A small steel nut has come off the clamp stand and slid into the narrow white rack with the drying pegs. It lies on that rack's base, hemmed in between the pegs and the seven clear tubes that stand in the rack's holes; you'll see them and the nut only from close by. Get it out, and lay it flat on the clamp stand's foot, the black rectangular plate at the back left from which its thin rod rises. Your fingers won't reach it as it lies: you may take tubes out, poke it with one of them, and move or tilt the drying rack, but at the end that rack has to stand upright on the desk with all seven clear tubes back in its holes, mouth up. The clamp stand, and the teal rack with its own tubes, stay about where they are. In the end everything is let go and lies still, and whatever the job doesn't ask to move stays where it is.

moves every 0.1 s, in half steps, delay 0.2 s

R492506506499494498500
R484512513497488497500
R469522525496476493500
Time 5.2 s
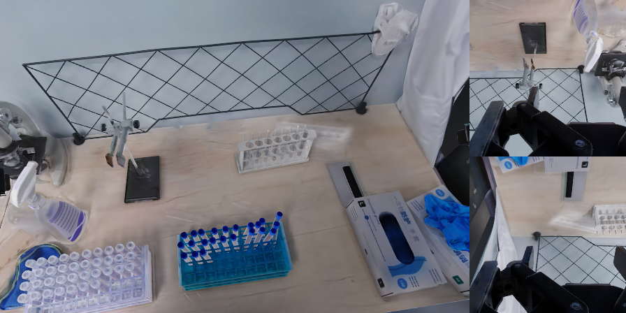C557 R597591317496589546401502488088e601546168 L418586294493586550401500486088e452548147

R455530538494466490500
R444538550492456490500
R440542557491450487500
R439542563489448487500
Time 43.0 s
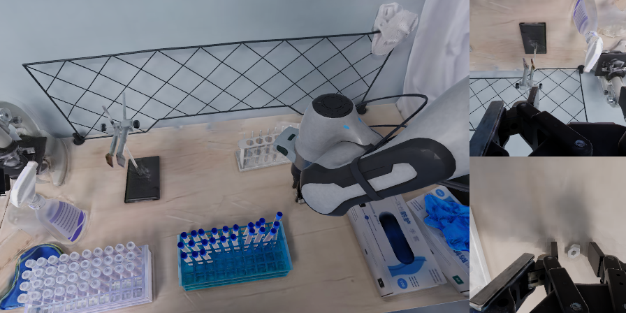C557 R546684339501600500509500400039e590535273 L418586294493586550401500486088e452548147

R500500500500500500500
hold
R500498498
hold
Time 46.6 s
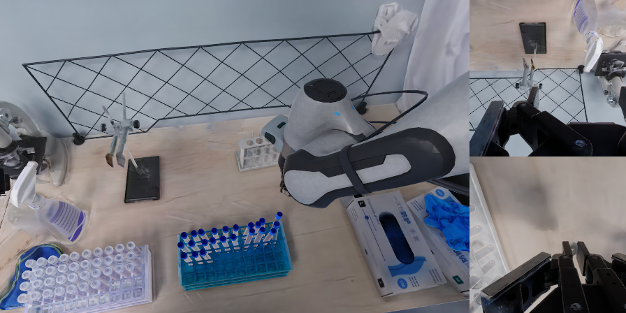C557 R532674338494600500498500400013e588531267 L418586294493586550401500486088e452548147

R408490512507520514490
R406492513506520516490
R401494514508522518490
R391494516507524520490
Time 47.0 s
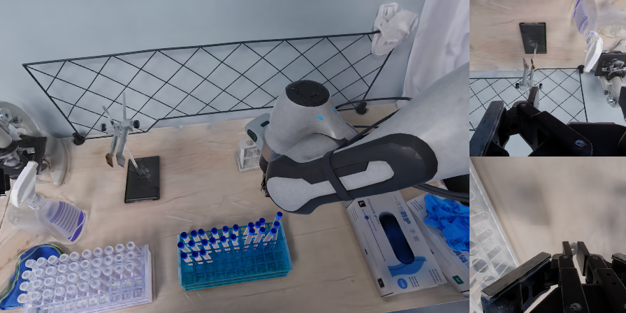C557 R519672337489599503489502401013e585532268 L418586294493586550401500486088e452548147

R410496514506520516490
R408494514506520516490
R405494517508522517490
R395492517508524518490
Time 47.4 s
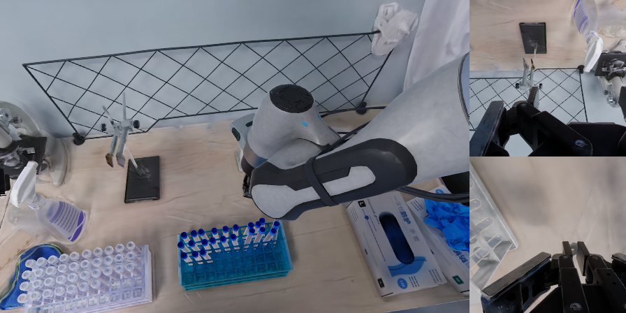C557 R507671337483598506479502402013e581534270 L418586294493586550401500486088e452548147

R412494515506520516490
R410494514506518516490
R405494517508520517490
R394494519508522517490
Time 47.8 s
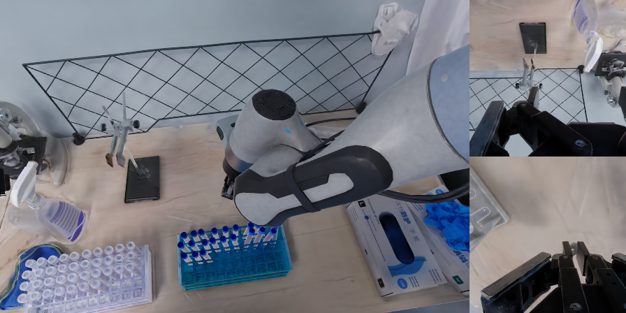C557 R495670337477597509470502405013e577536272 L418586294493586550401500486088e452548147

R412496515507518514490
R408500514507516514490
R405502515509516515490
R397504517509518515490
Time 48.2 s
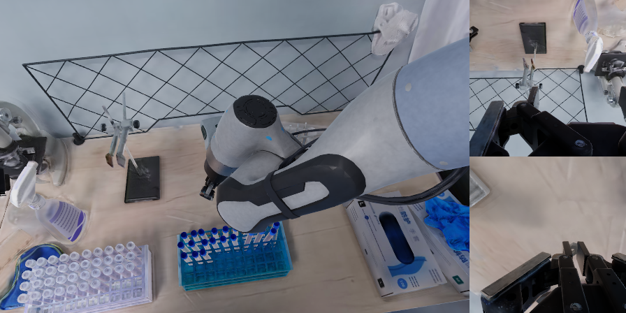C557 R483670337472595513461501408013e571539273 L418586294493586550401500486088e452548147

R412506515510514511490
R408510514508512510490
R403512517510510511490
R397514517509510513490
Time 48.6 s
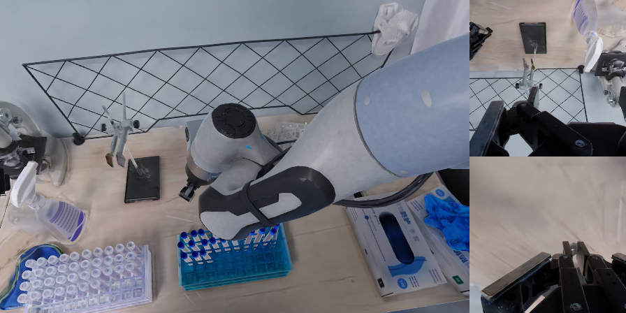C557 R472671337469594516453500412013e564542274 L418586294493586550401500486088e452548147

R411512517508508510490
R416514514508508510490
R426512516508506508490
R432510516508506508490
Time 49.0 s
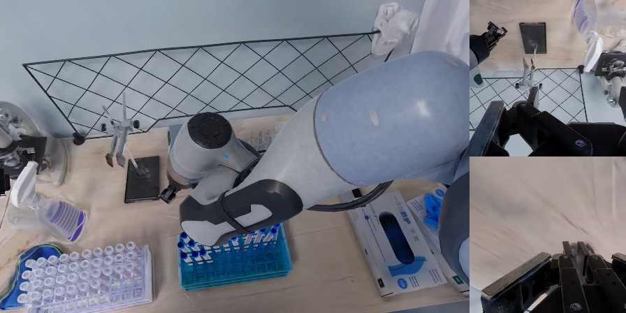C557 R460674338466592518449499414013e557547275 L418586294493586550401500486088e452548147

R436508515509504506490
R443504512509504506490
R451502512509504506490
R458500512509502506490
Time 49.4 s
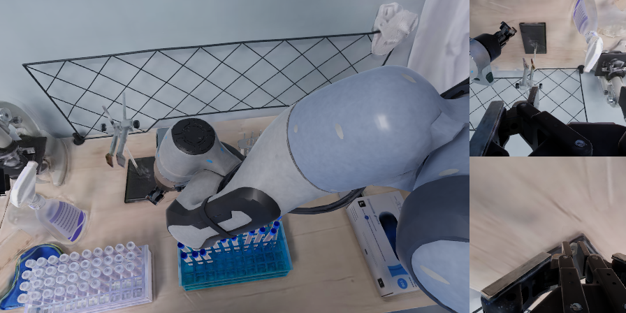C557 R453676338466592520447498415013e552550275 L418586294493586550401500486088e452548147

R460500511509502506490
R463500509507502506490
R461500509507502506490
R461500509507502506490
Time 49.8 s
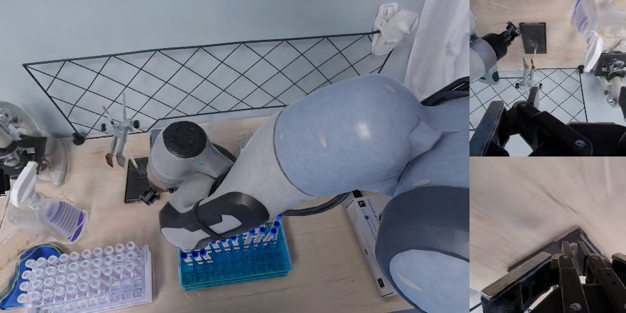C557 R450676339465591520446498416013e550552275 L418586294493586550401500486088e452548147

R467500508507502504490
R473498508507502504490
R478496507507500504490
R480496507507500504490
